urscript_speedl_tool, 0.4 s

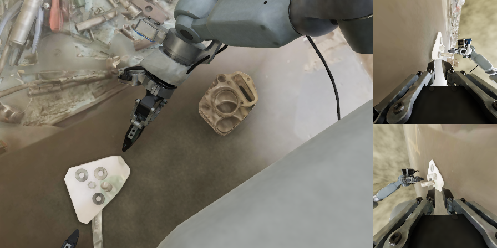R -114 1137 133, -47 46 -75, 24 89 39, 17. L -211 1136 -41, 38 39 84, 17 -92 35, 17. Camera 1178, 0 99 15, 100 0 0

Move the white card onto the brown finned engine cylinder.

speedl(in_tool([0.008, 0.024, 0.020, 0.00, 0.00, 0.00]), a=5) # right
rq_move(212) # right
speedl(in_tool([0.006, -0.023, 0.018, -0.01, 0.02, -0.02]), a=5) # left
rq_move(213) # left
